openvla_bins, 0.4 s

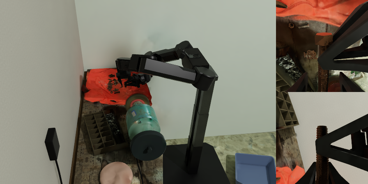R -84 -59 1847, -85 31 -43, -17 -92 -34, 17. L -89 -51 1812, 15 89 42, 98 -18 3, 44. Camera 1177, 0 -83 -56

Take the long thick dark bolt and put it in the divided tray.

128 128 128 128 128 128 0 128 129 128 128 128 128 112
